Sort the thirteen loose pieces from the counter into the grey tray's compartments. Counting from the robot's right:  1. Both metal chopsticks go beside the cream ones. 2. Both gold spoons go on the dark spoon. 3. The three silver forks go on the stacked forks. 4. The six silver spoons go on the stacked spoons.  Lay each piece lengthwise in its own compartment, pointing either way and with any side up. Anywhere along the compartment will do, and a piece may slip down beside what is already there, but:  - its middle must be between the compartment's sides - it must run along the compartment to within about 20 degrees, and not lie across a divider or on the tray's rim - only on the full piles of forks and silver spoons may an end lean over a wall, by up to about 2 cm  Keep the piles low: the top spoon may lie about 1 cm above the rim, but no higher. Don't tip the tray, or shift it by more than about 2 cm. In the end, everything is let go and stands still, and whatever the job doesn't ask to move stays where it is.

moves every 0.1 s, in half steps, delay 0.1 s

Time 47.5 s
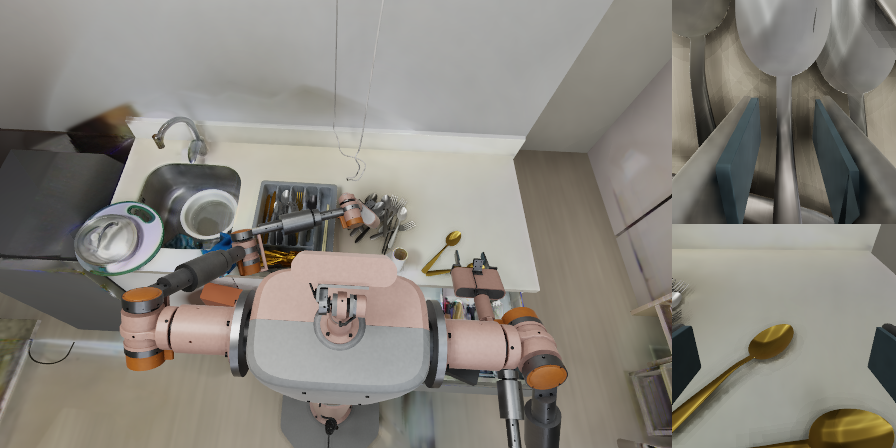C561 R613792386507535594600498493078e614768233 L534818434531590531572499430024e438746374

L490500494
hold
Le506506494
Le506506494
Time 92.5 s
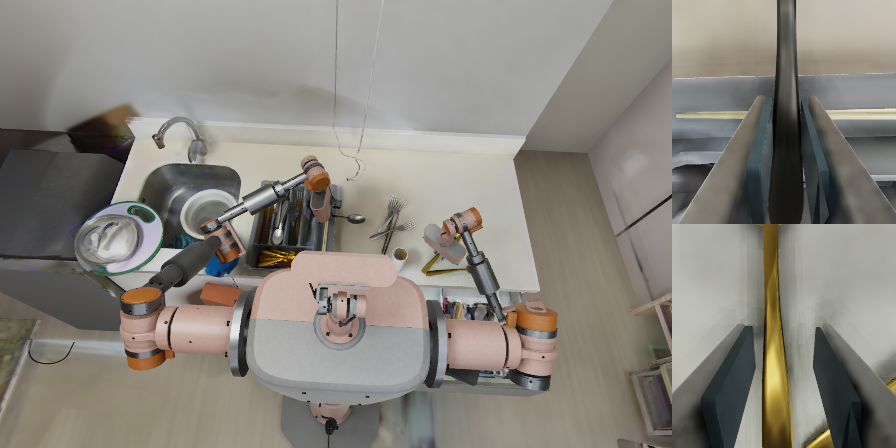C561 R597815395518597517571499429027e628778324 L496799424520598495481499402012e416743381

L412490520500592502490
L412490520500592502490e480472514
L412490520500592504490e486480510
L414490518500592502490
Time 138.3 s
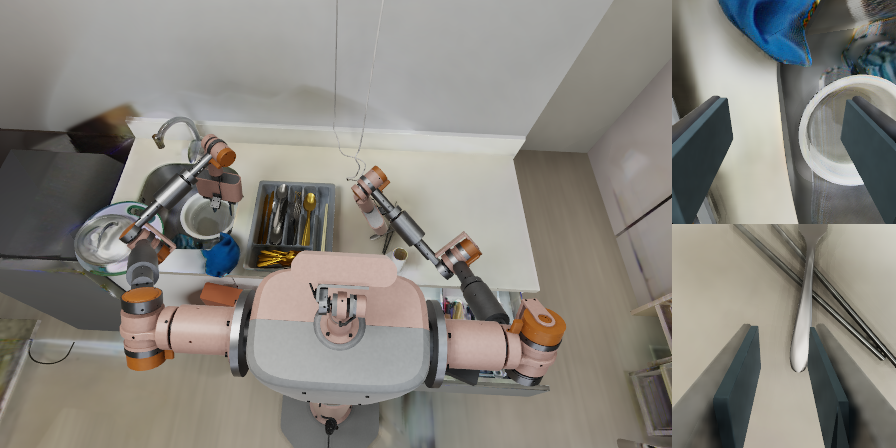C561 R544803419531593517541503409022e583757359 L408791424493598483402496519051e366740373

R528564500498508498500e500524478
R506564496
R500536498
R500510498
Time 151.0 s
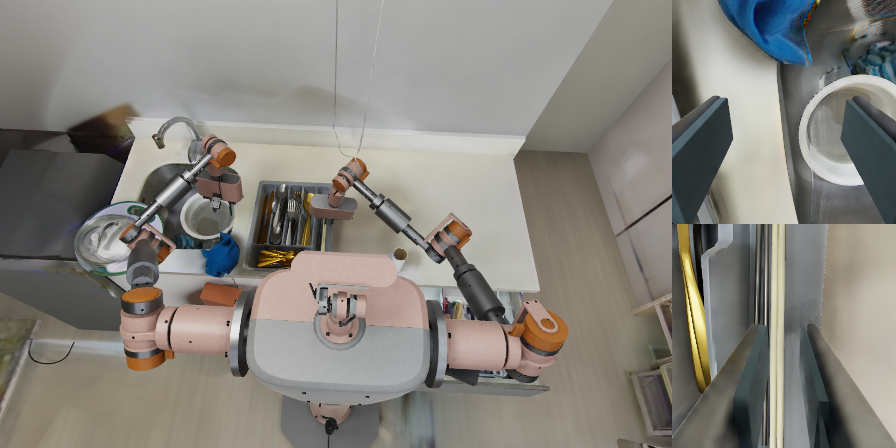C561 R499798419489598516599512496023e576745367 L408791424493598483402496519051e366740373

R602464518510502490517
R604464520510502490500
R600464518508500492500e556518494
R598466518508500492500e548520490
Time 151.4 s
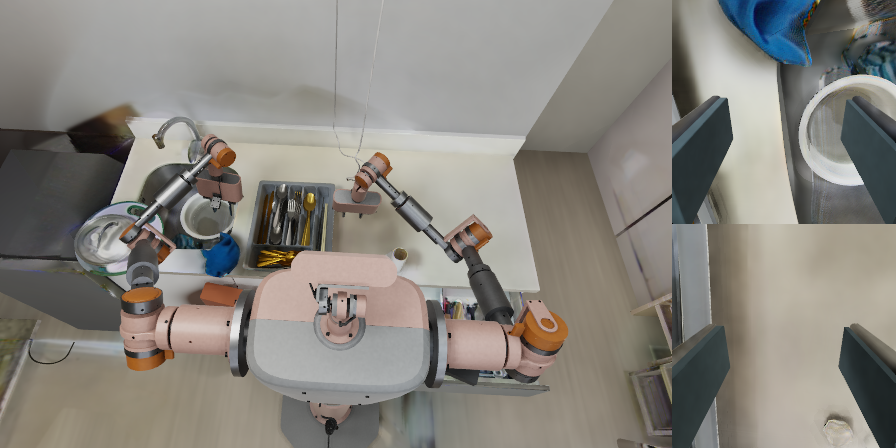C561 R520791422496598522600505496051e589747368 L408791424493598483402496519051e366740373

R574476512506502494500
R552482508506502496500
R526490504
R508498502e496508494
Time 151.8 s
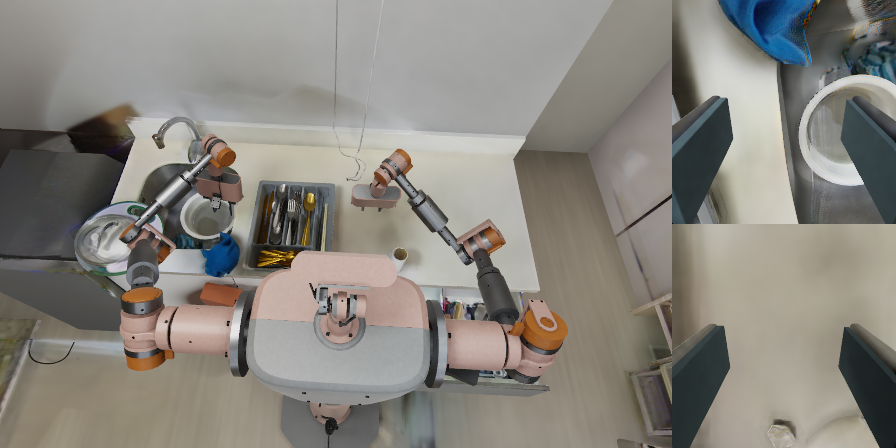C561 R534786425500597526600501495051e597749367 L408791424493598483402496519051e366740373

Re490506494
hold
hold
hold
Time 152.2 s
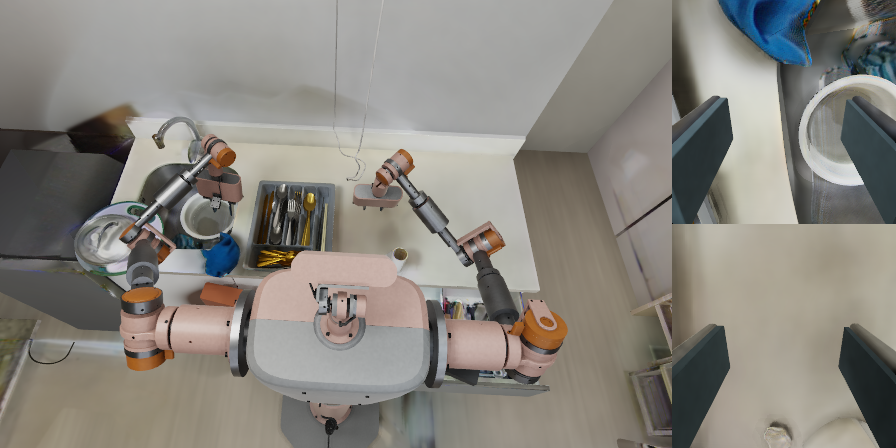C561 R535786425501596527600501495051e597750366 L408791424493598483402496519051e366740373

hold
hold
hold
hold
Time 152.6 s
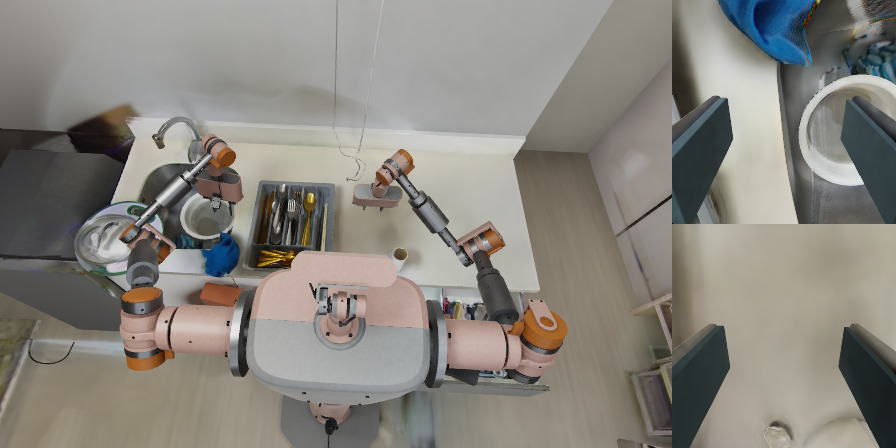C561 R535786425501596526600501495051e597750366 L408791424493598483402496519051e366740373

hold
hold
hold
hold
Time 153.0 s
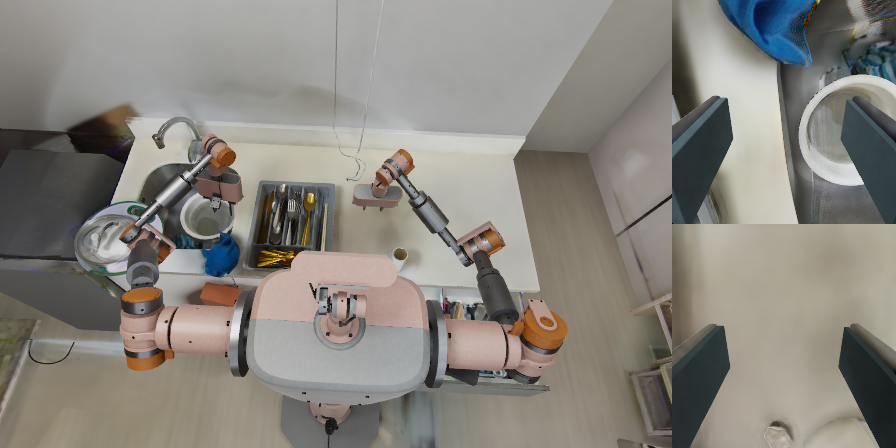C561 R535786425501596526600501495051e597750366 L408791424493598483402496519051e366740373

hold
hold
hold
hold
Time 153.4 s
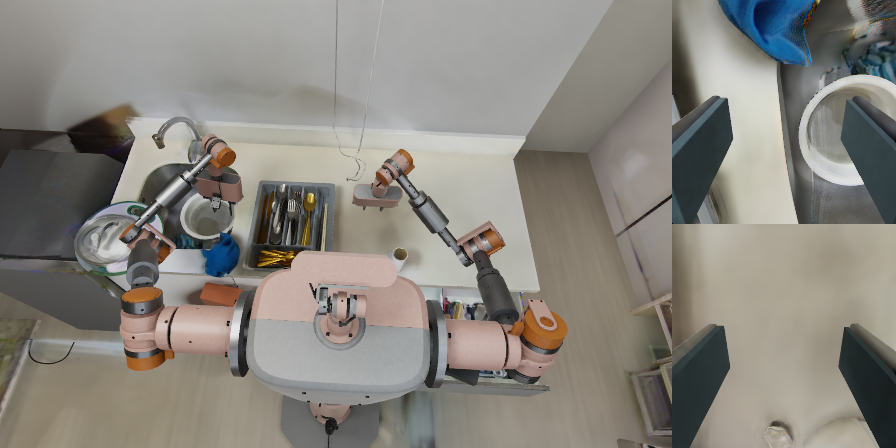C561 R535786425501596526600501495051e597750366 L408791424493598483402496519051e366740373

done
